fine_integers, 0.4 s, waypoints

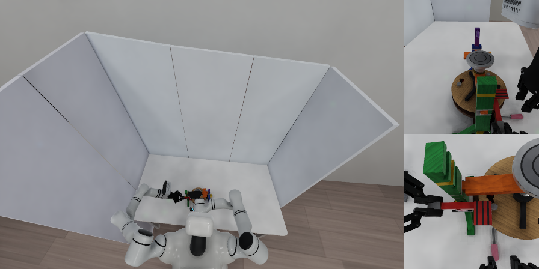R 249 43 55, 16 15 -98, 10 -99 -14, 28. L 322 137 109, 5 -76 -65, -100 -7 0, 9. Camera -51 -41 1334, 63 2 -77, 2 -100 -2
24920,4276,5471,-29849,-1331,-2461,2826,32159,13701,10883,17777,-16564,8185,872

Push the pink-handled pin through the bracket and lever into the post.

24761,4698,4745,-29813,-1427,-2390,2789,32345,13663,10703,17799,-16579,8167,0
